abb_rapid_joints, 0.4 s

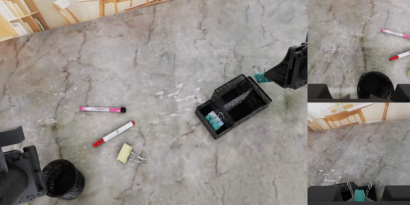R joints -37 106 85 -30 -48 -24, 418 -398 148, 78 33 -52, 22 -94 -27, 18. L joints 2 76 63 -43 2 3, 311 227 145, 57 -2 -82, -4 -100 0, 38. Camera 147 1 742, 42 -12 -90, -27 -96 0
T_ROB_R: MoveAbsJ [-37.3,106.2,85.2,-30.0,-47.8,-23.9], vmax, fine, tool0;
T_ROB_R: g_MoveTo 17.8;
T_ROB_L: MoveAbsJ [2.0,76.1,63.5,-42.7,2.3,3.2], vmax, fine, tool0;
T_ROB_L: g_MoveTo 37.9;

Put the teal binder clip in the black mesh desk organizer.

T_ROB_R: MoveAbsJ [-37.6,107.3,79.8,-21.9,-50.8,-27.4], vmax, fine, tool0;
T_ROB_R: g_MoveTo 0.0;
T_ROB_L: g_MoveTo 37.7;
